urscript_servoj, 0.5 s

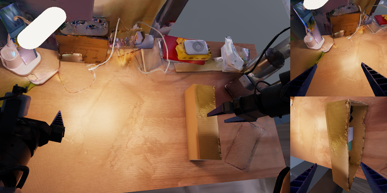R joints -24 -67 19 -106 -92 77 -58, 316 -228 168, 5 48 -88, -10 -87 -48, 103. L joints 26 36 26 -142 55 59 96, 333 318 236, 77 -21 -60, -25 -97 2, 103. Camera 145 216 871, 32 -26 -91, -8 -97 24
servoj([-0.4178, -1.1632, 0.3268, -1.8529, -1.6115, 1.3500, -1.0040]) # right
rq_move(1) # right
servoj([0.4551, 0.6250, 0.4525, -2.4861, 0.9683, 1.0370, 1.6718]) # left
rq_move(0) # left

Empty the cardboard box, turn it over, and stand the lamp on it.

servoj([-0.7202, -1.0629, 0.5891, -1.9823, -1.3020, 1.5801, -0.6034]) # right
